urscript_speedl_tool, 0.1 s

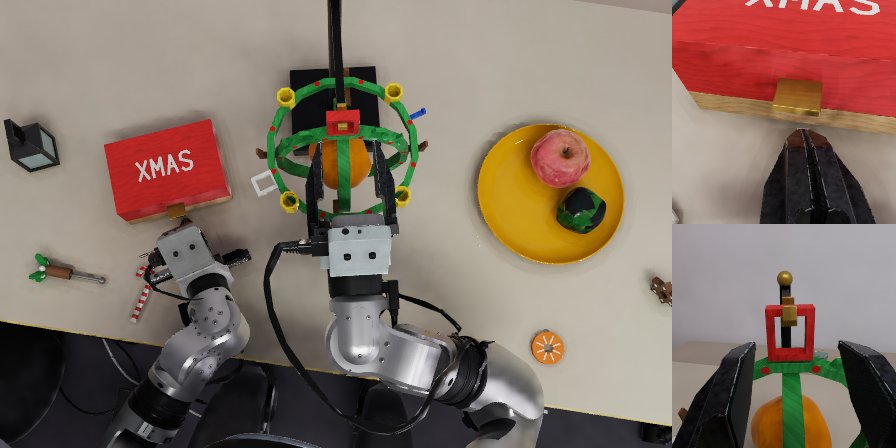R 11 551 201, -6 -19 98, 100 1 6, 47. L -194 808 195, -37 43 83, 91 0 41, 0. Camera 828, 0 97 24, 100 0 0

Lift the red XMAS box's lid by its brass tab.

speedl(in_tool([-0.030, 0.021, -0.108, 0.67, -0.09, 0.08]), a=5) # right
rq_move(109) # right
speedl(in_tool([0.026, 0.006, -0.005, 0.00, 0.00, 0.00]), a=5) # left
rq_move(255) # left
